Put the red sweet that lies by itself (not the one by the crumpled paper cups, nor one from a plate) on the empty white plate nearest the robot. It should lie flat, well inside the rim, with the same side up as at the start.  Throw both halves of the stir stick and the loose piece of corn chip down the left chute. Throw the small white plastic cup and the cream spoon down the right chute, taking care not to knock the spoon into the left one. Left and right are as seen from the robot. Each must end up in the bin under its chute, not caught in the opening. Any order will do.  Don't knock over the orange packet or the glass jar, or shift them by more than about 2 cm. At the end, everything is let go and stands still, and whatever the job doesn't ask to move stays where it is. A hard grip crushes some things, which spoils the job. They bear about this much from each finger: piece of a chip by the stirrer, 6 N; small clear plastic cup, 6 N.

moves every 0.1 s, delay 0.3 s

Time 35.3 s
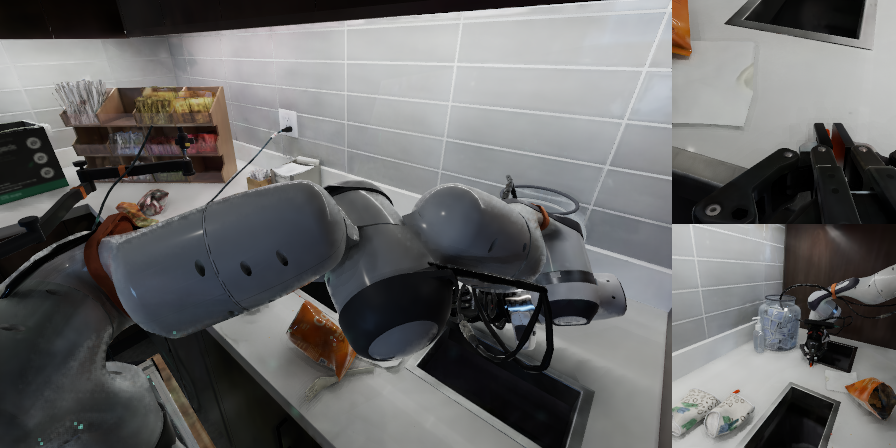C529 R554638398421548539544499590009e512552329

hold
hold
hold
hold
R500497499499500498490
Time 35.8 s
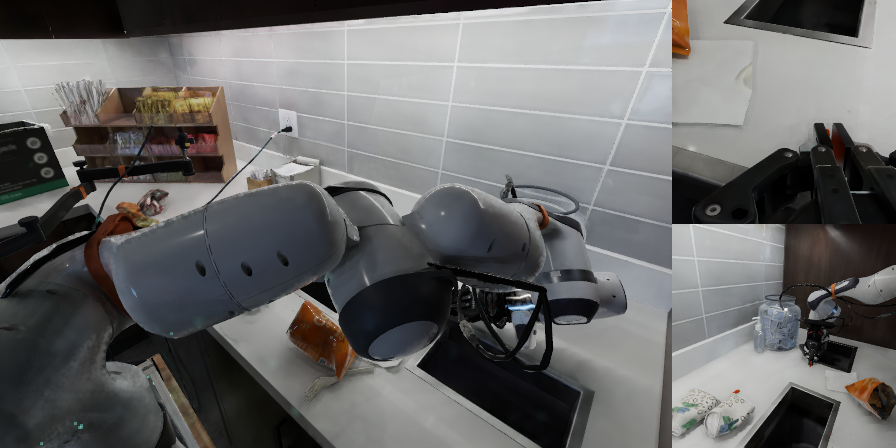C529 R554638398421548538544500590009e511552330

R499493499498501496490
R498489499496501492490
R497485499494501489490
R493484499492500485490
R488482498491499483490
R483484496489499481490
R480485493488499479490
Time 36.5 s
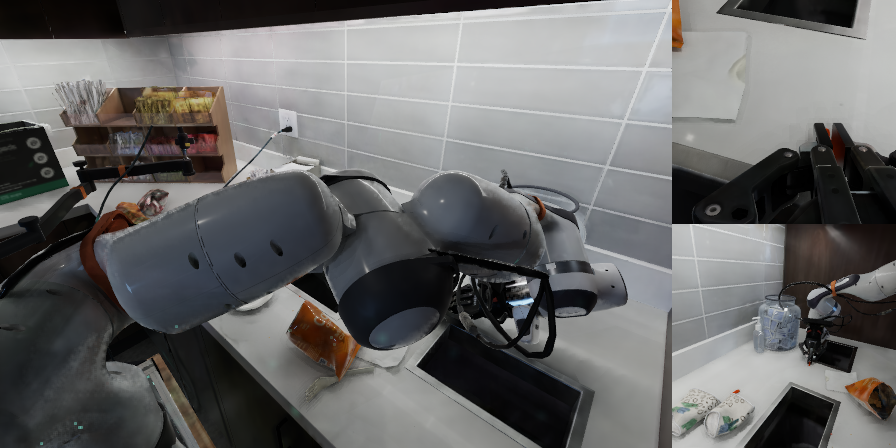C529 R557638399427557538545499589009e510545330

R477487490487499478490
R476488488487499477490
R475489486486499476490
R475489485486500476490
R475489485486501476490
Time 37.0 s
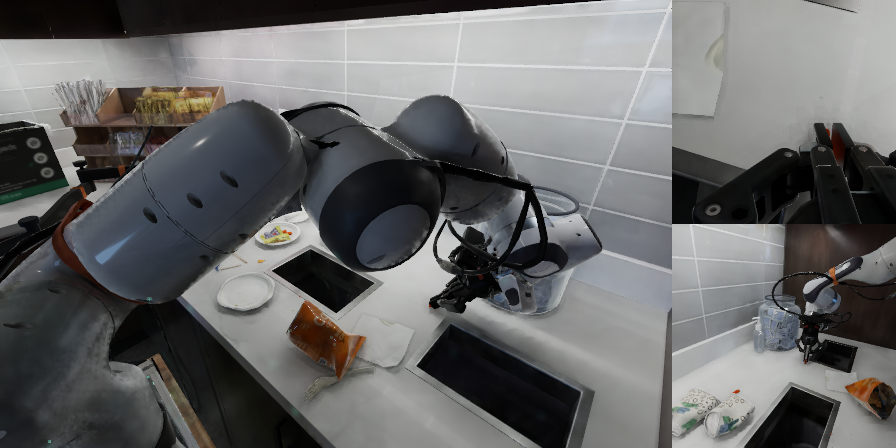C529 R558637403445579528544498590009e503525334

R475489485486501476490
R476489484486501475490
R477489484486501475490
R478489484487502476490
R478489484488502476490
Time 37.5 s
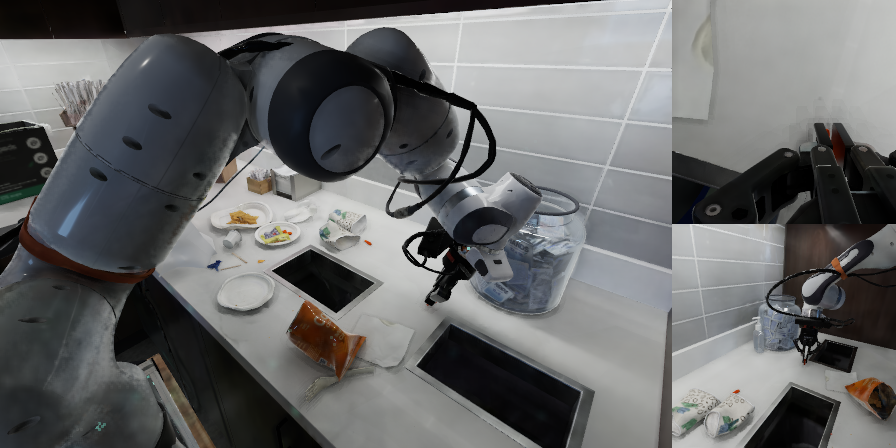C529 R556637404470594515543499590009e492510340

R479490484488502476490
R480490484488502476490
R480490485488502476490
R481490486489502477490
R482490486490502477490
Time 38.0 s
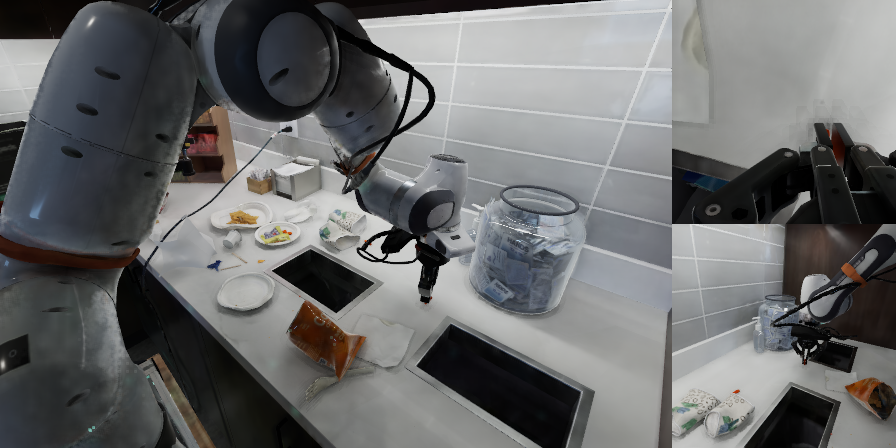C529 R555637405503600498543500590009e478501347

R483491487490502477490
R484491487490502477490
R484493488490502478490
R486495489490502478490
R488498487489503478490
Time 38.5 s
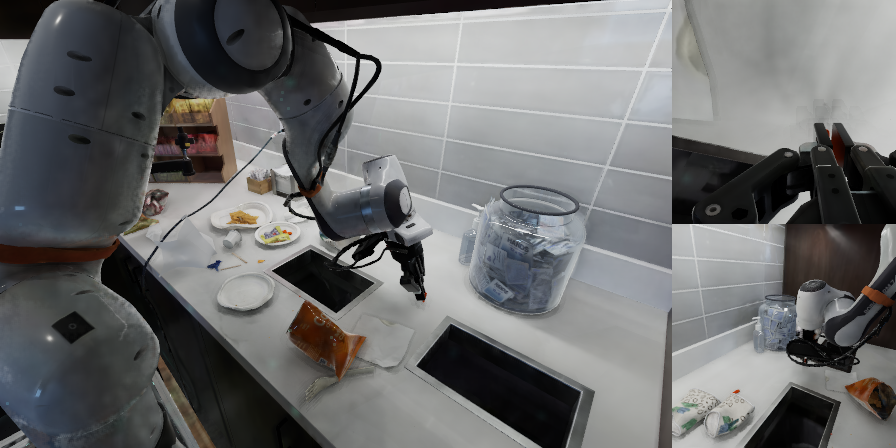C529 R552635405536592483542501591009e465499356

R491501486488503477490
R492502486488504477490
R495505486489503479490
R499506487490503481490
R502507487492503484490
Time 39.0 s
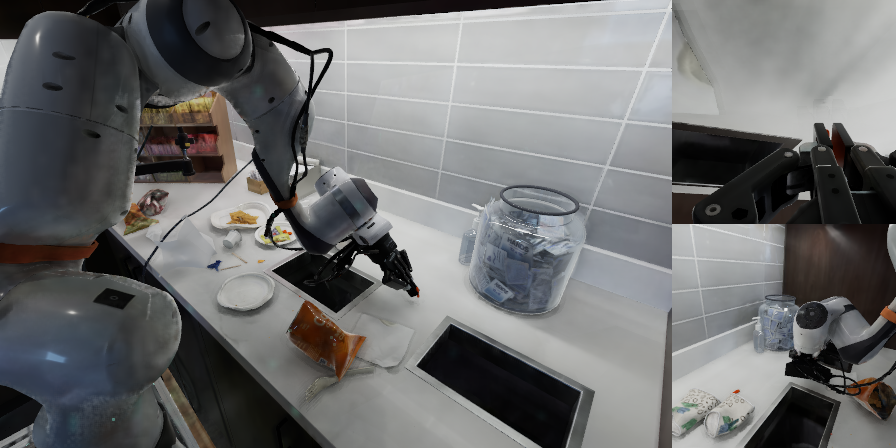C529 R549633406562574473541499591009e452501366

R504506486493503487490
R504503486495503492490
R504500486497503496490
R503498486498503498490
R502496485498503499490
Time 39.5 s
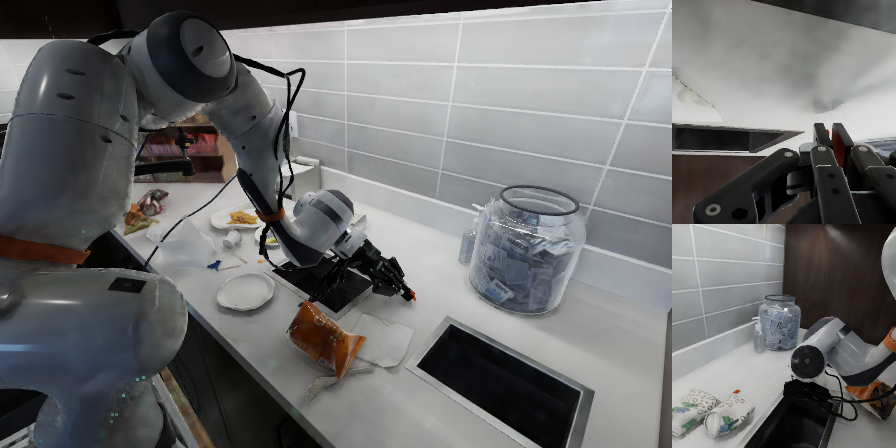C529 R547637406576555466542499591009e443510375

R500496485498503500490
R499497485498503500490
R497498486
R496500488
R495500491
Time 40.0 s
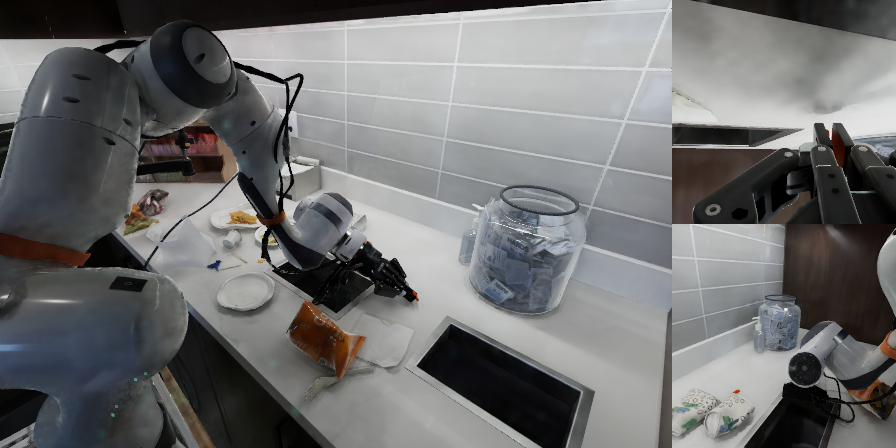C529 R549636406577553464543499590009e443512377

R495499495
R496498498
R496497500
R497497500
R498498500
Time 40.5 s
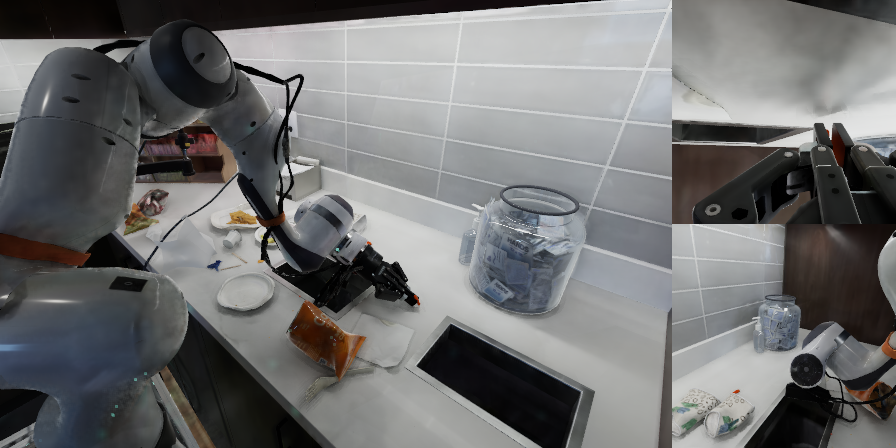C529 R549637403577552463544500590009e443512377

hold
hold
hold
hold
hold
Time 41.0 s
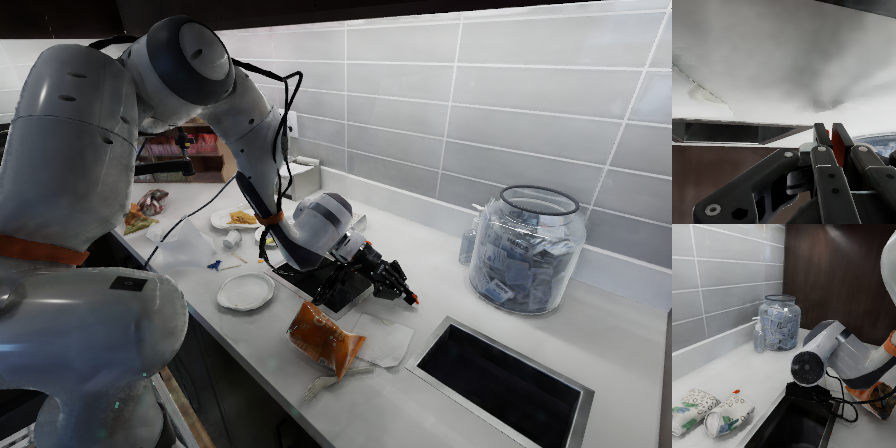C529 R548636403576553463544499590009e443510376

R501504500
R501506500
R501508500
R501509501
R501510501
R502511502
R502511502
R502512503
R502512503
R502513504
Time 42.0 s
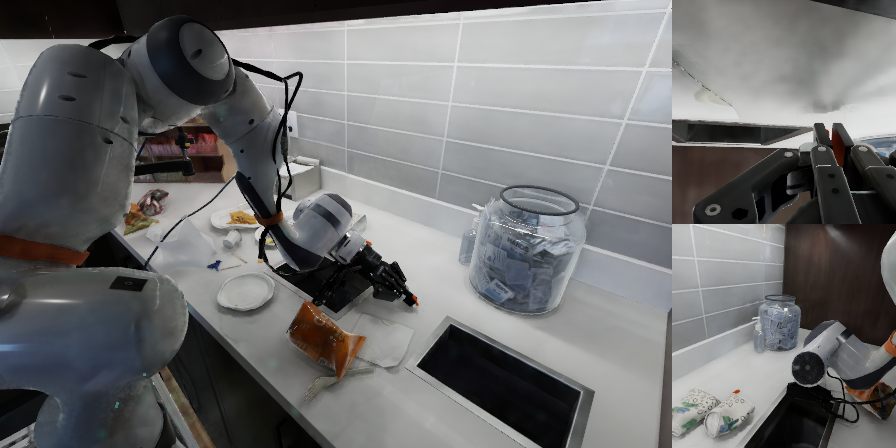C529 R548636402576553462545500589009e443511376

R502513504
R503513504
R503512505
R504511505
R504510506
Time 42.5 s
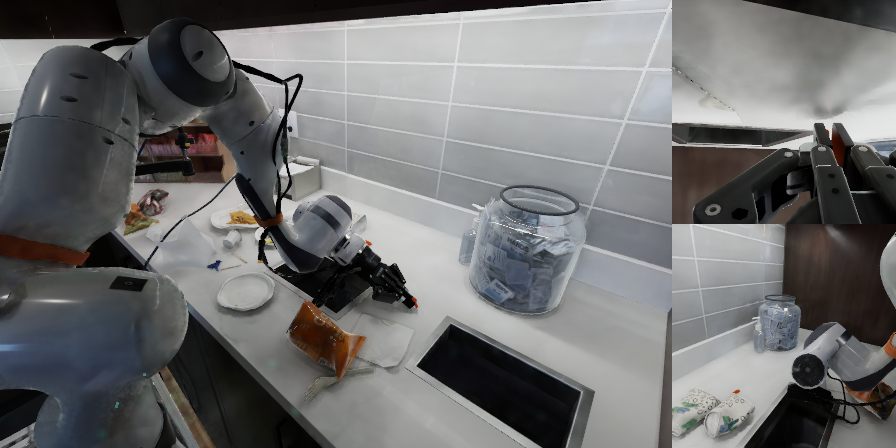C529 R547637402576553462545501589009e442511377

R504510506
R504510506
R504509506
R504508505
R503506503
R500500500
R500500500500500500490
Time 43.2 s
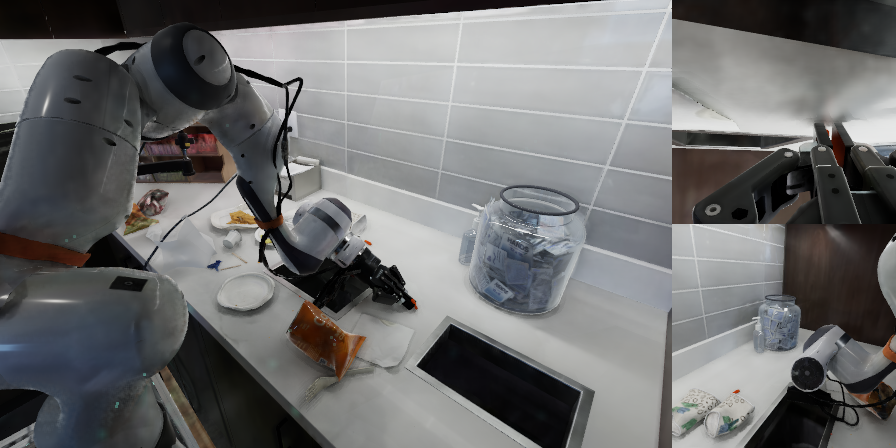C529 R548639403576552462544500590009e442513378

hold
hold
R499500499500500501514
hold
hold
R499500500500499501494
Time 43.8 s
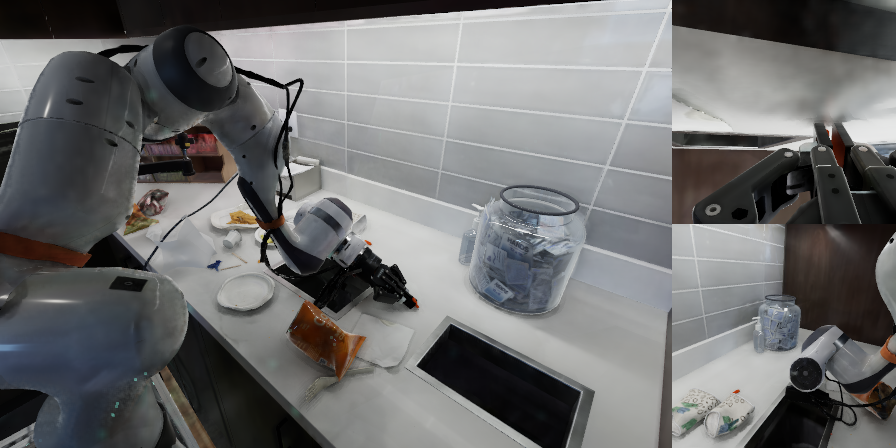C529 R548639403577552462544500590009e443513378

R499500500500499501488
R499500499500499501492
R499500498
R499500498
R499500498
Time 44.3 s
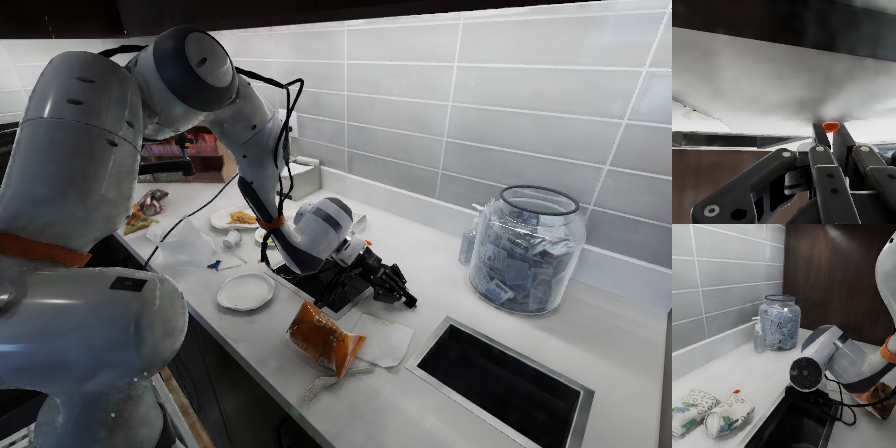C529 R548639404577552463544500590011e443513378

R499500498
R499500498
R499500498
R499500498
R499500498
R499498498500500501512
R499496498500500501512
R499491498501500503510
R498487499502500506500
R498482499504500510500
R497477498506500513500
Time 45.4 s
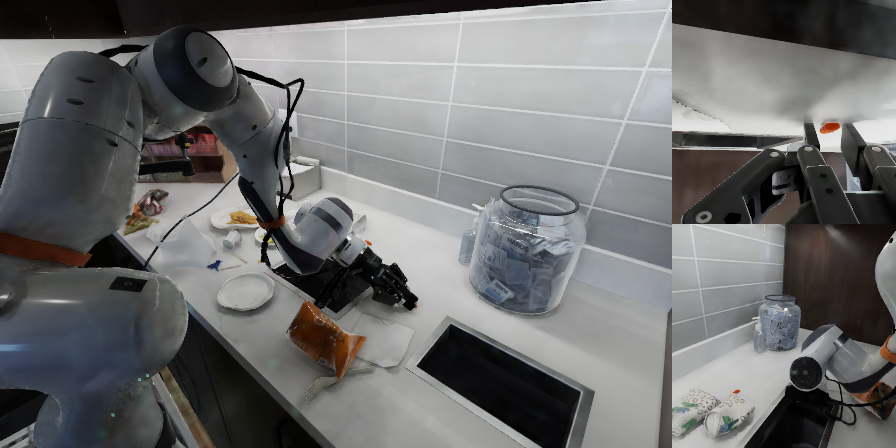C529 R548639403576553463544500590024e443513378

R496479498508501517500
R495482497509501520500
R494488497511501524500
R494491497512501526500
R494493497513501527500
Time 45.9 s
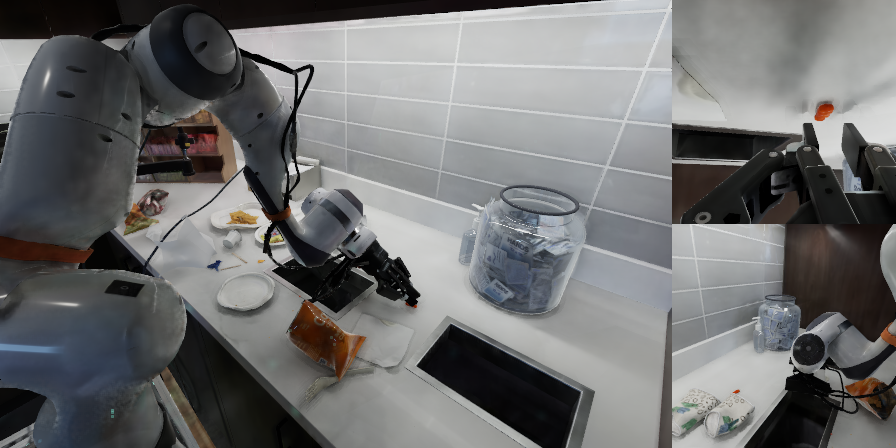C529 R549636404569564467543500590025e448507372

R494494497513500527500
R493495497513500527500
R492496498513500528500
R492497498512500527500
R492498499512499526500
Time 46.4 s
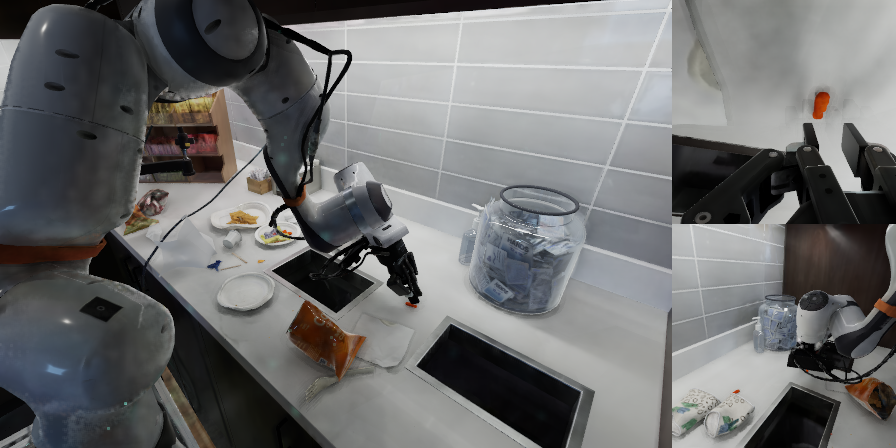C529 R550635404541589480544500590025e461499358

R493499500510499523500
R493500500508499521500
R492500502505499518500
R491501503503499515500
R491502504501500511500
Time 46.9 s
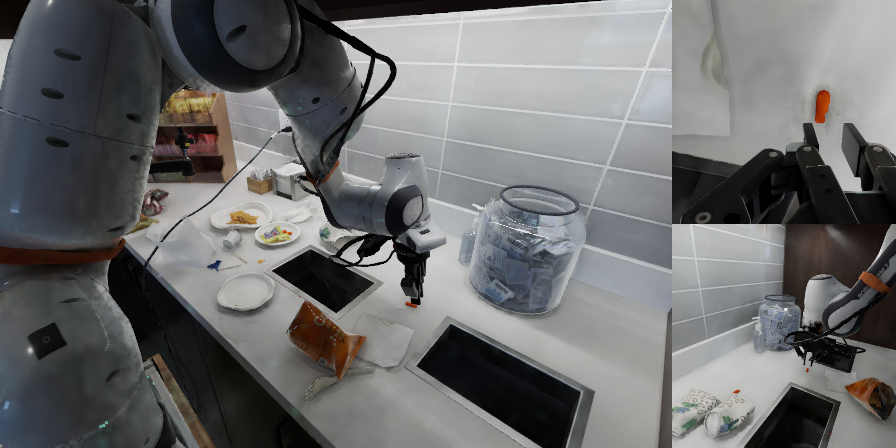C529 R550635403515599495544497590025e471496348

R491504504500500508500
R492505503499500506500
R492506502499500505500
R493506502499500504500
R493506501499501504500
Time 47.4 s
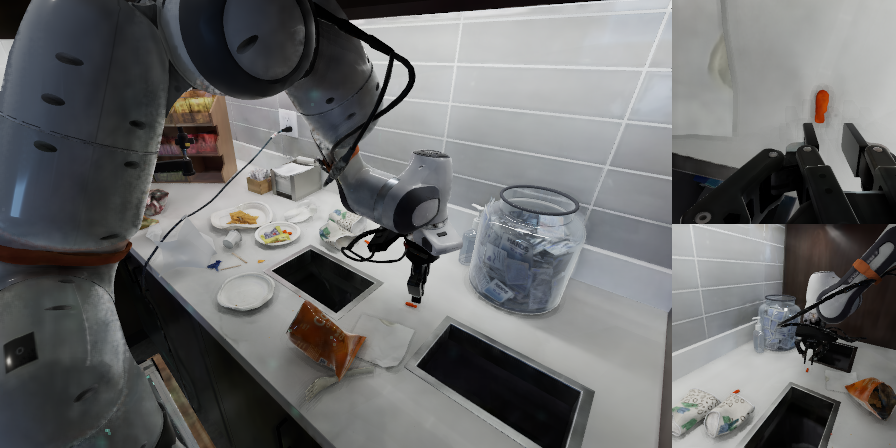C529 R549634403504600501544498590025e474496344

R495505502499501503500
R498504502
R499502502
hold
hold
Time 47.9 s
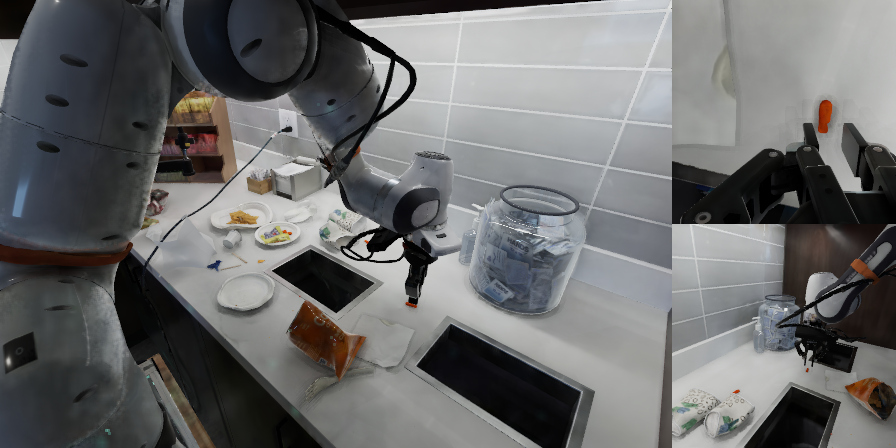C529 R548635403500600500544500590025e475497344

hold
hold
hold
R501499498
R501499498
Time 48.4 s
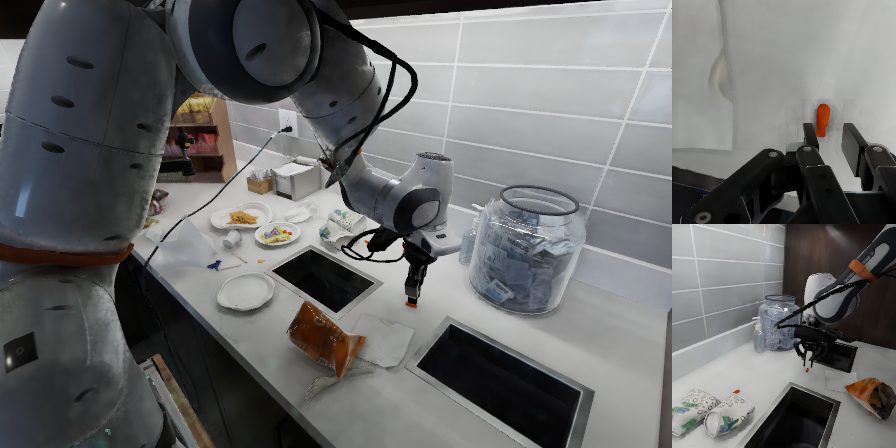C529 R547635404499600500544500590025e475497345

R500499498
hold
hold
hold
R498502500500501500500
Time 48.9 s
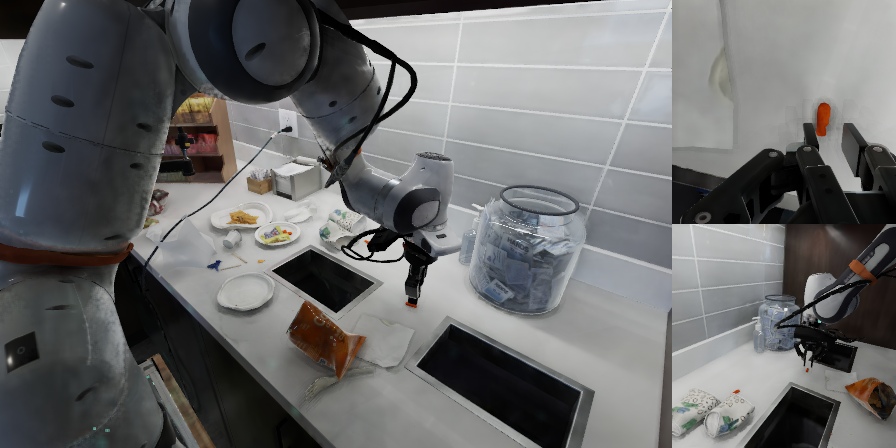C529 R548635404500600500544500590025e475498345

R497504500500503500500
R496507500500504500500
R495510500500505500500
R494512501500506500500
R495512501500505500500
R497511501500504499500
R499511500500503499500
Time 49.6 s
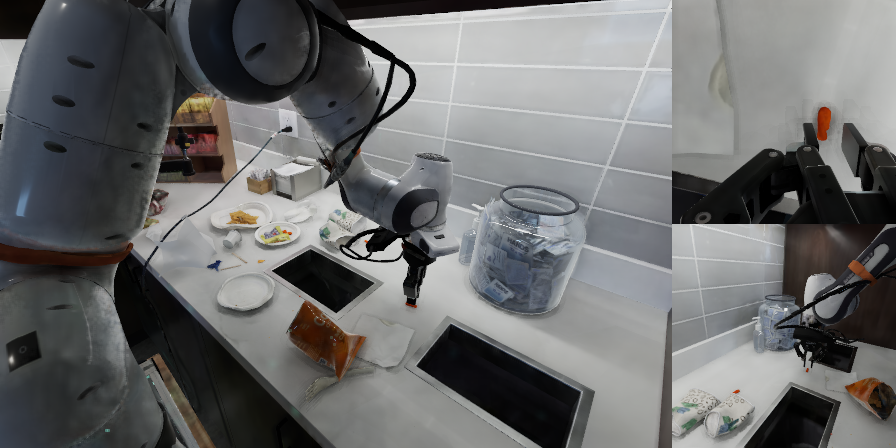C529 R547636404499600500547501589025e475498346

R500510500
R501510501
R502512501
R502513502
R502512502
